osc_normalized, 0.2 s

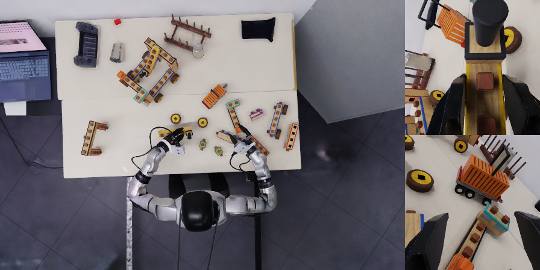R 309 -185 122, 81 53 -25, 57 -62 54, 63. L 324 64 125, 55 -70 -46, -68 -6 -73, 31. Camera 240 -24 1505, 5 -1 -100, -9 -100 0

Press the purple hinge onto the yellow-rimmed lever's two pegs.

[0.035, -0.203, -0.059, 0.147, 0.073, -0.376, -0.51, 0.000, 0.000, 0.000, 0.000, 0.000, 0.000, 1.00]
